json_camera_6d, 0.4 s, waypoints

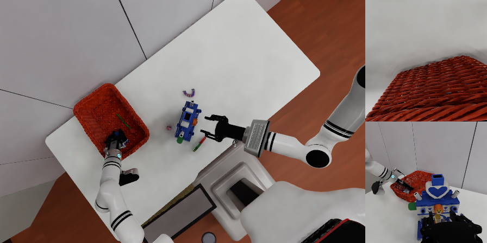R 86 13 645, -82 -22 53, 31 -94 10, 43. L -286 49 790, -20 -54 82, -95 32 -2, 22. Camera 825, 0 -9 -100
{"right": {"position": [0.086, 0.013, 0.645], "rotation": [-0.475, -0.244, -0.846, 0.315, -0.944, 0.095], "gripper": 0.043}, "left": {"position": [-0.286, 0.049, 0.790], "rotation": [0.250, 0.780, 0.573, -0.948, 0.319, -0.021], "gripper": 0.022}}

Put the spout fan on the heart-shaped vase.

{"right": {"position": [0.086, 0.013, 0.645], "rotation": [-0.475, -0.243, -0.846, 0.315, -0.944, 0.095], "gripper": 0.043}, "left": {"position": [-0.286, 0.049, 0.782], "rotation": [0.251, 0.781, 0.572, -0.947, 0.320, -0.020], "gripper": 0.000}}
